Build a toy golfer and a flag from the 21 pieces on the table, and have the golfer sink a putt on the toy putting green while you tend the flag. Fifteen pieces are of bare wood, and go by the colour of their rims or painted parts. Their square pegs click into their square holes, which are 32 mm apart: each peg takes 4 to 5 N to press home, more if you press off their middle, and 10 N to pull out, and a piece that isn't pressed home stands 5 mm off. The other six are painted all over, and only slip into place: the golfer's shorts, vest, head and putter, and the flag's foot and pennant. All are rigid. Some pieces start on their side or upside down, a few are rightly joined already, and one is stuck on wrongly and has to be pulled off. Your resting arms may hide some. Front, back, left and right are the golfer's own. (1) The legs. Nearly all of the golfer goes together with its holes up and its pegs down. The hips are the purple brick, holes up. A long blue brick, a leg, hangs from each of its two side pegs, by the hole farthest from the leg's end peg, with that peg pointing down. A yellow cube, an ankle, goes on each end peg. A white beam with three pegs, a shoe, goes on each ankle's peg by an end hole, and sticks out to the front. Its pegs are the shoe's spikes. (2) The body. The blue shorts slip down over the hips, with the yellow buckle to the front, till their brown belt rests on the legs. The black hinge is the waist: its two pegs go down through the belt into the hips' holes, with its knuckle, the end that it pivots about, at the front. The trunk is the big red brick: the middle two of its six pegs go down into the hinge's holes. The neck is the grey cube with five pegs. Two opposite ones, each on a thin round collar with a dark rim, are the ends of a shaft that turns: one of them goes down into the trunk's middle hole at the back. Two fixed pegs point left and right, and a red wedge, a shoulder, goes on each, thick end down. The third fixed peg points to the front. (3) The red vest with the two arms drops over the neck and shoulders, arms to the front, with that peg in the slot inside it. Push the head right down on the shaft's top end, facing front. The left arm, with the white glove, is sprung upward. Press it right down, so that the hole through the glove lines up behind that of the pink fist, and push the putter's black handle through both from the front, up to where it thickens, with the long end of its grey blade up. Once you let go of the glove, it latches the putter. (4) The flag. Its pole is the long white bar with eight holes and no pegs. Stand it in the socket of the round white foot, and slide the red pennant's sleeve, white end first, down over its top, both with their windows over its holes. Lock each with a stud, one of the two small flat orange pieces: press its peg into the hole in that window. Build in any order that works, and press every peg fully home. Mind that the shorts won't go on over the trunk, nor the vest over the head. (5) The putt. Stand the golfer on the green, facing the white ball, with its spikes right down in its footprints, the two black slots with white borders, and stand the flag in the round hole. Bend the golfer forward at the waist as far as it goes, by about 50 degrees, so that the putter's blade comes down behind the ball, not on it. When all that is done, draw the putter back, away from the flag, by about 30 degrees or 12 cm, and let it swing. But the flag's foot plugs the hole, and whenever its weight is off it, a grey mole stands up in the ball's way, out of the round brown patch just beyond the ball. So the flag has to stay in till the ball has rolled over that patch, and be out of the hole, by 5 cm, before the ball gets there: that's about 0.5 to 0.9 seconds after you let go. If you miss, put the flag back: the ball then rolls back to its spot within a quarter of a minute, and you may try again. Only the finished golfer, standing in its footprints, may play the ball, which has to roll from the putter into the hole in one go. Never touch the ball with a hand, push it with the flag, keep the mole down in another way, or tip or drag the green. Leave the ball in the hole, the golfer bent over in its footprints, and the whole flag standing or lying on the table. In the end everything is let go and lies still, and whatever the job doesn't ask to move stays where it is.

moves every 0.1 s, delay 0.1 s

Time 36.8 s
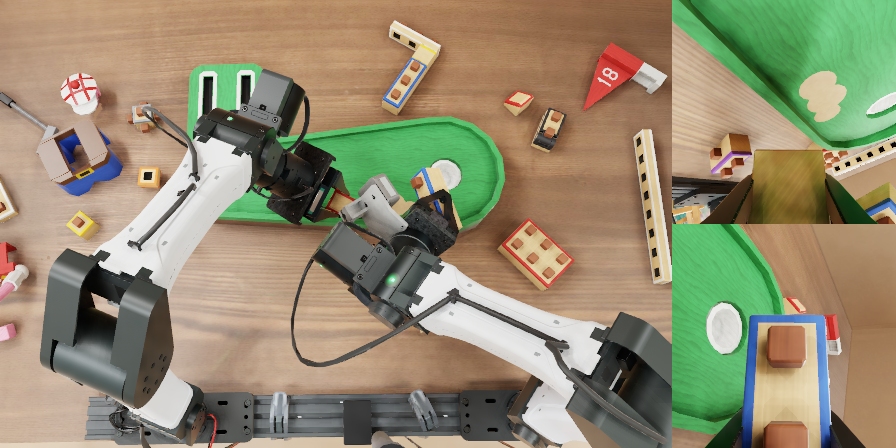C573 R536689318544543579544413523031 L500697316558581493548473583031

L480520461495504506490
L483515469497503505490
L484515469497503505490
L482517466496503505490
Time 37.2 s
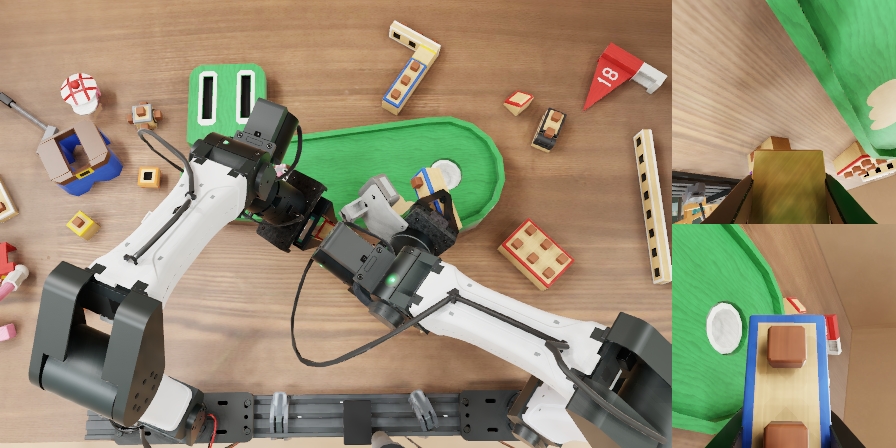C573 R536689318544543579544413523031 L496702307555583486552479583031

L480520461495504506490
L484515470496503505490
L486515474497503505490
L487516476498502504490
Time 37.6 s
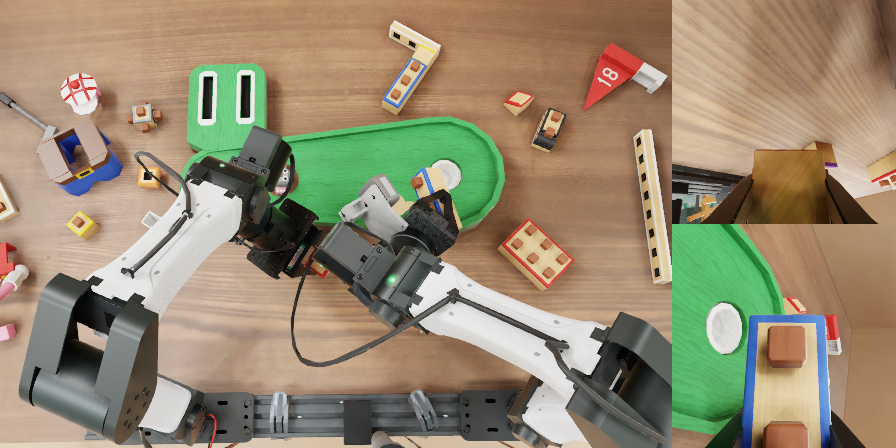C573 R536689318544543579544413523031 L493707297551583479556486582031

L487517475498502504490
L488515478498502504490
L491509486500502503490
L493510490500501503490
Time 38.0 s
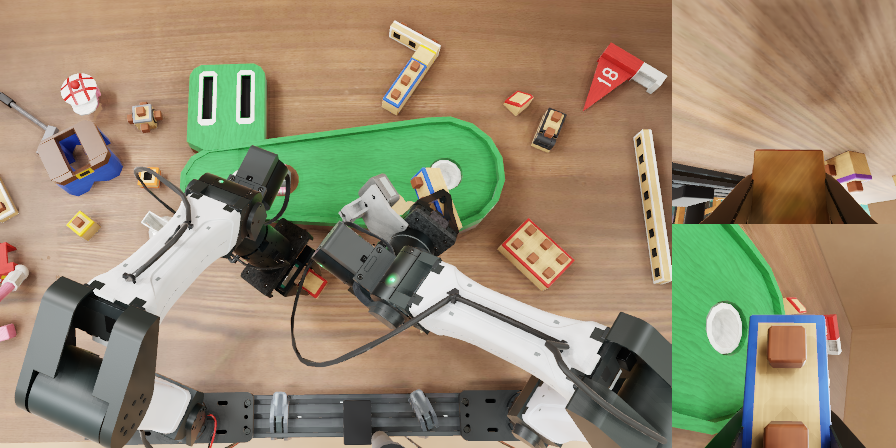C573 R536689318544543579544413523031 L490711291549583474558491581031

L494511491
L494512490500501503490
L493512489499501503490
L493513490499500503490
